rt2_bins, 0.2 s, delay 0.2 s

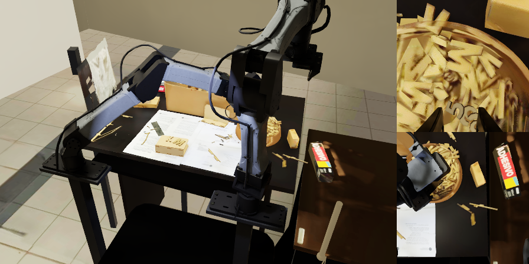R 268 -321 310, 43 1 -91, 0 -100 -2, 93. L 363 -248 42, 34 -49 -80, -82 -57 1, 27. Camera -636 -347 712, 78 26 -57, 32 -95 0

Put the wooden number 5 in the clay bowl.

0 128 128 128 128 129 129 10 127 129 132 128 128 128 185
